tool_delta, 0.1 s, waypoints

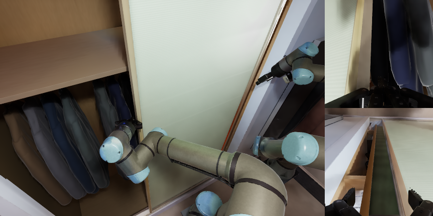R 612 645 921, -23 88 41, -88 0 -48, 88. L -149 648 605, 5 46 89, -100 0 6, 0. Camera 2063, 0 69 73, 100 0 0

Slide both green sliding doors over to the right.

L490466520499500499499
